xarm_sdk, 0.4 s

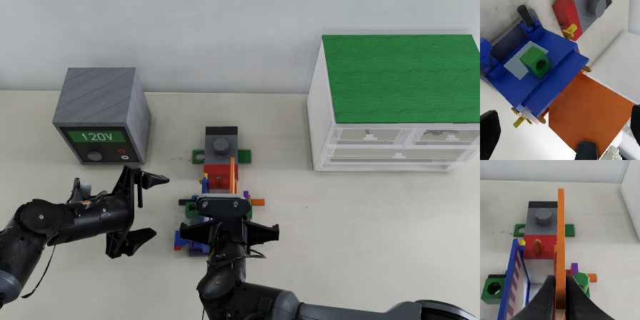R 287 23 209, 84 -1 -55, -1 -100 0, 6. L 285 163 216, 46 -57 -68, 69 -26 68, 99. Camera 4 4 865, 51 0 -86, 1 -100 0
right.set_servo_cartesian([287.0, 22.7, 209.0, 179.9, -56.9, -0.4])
right.set_gripper_position(51)
left.set_servo_cartesian([284.9, 163.3, 216.2, 135.3, 15.7, 54.3])
left.set_gripper_position(850)

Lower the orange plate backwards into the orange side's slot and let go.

right.set_servo_cartesian([289.8, 22.2, 192.9, 180.9, -56.5, -0.7])
right.set_gripper_position(0)
left.set_servo_cartesian([285.1, 163.4, 216.5, 135.3, 15.7, 54.3])
left.set_gripper_position(848)
